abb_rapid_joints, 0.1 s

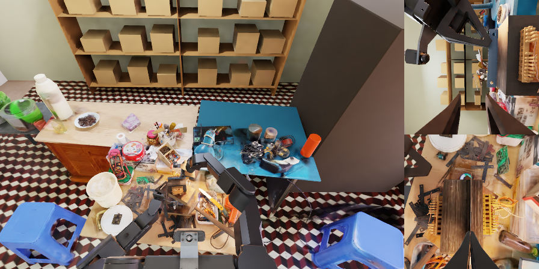R joints -68 5 68 -44 -57 58 53, 534 67 293, -4 53 -85, 100 7 0, 1. L joints 15 -36 -42 105 -54 -1 -26, 468 150 313, 96 -29 0, 0 0 -100, 31. Camera -96 -25 1340, 68 -2 -73, -1 -100 2
T_ROB_R: MoveAbsJ [-67.7,5.0,67.7,-44.4,-56.6,58.3,53.2], vmax, fine, tool0;
T_ROB_R: g_MoveTo 0.5;
T_ROB_L: MoveAbsJ [14.5,-36.5,-42.2,105.3,-53.7,-0.5,-25.8], vmax, fine, tool0;
T_ROB_L: g_MoveTo 31.2;

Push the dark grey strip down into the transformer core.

T_ROB_R: MoveAbsJ [-67.5,5.0,67.7,-44.3,-56.5,58.4,53.1], vmax, fine, tool0;
T_ROB_R: g_MoveTo 0.0;
T_ROB_L: g_MoveTo 31.5;
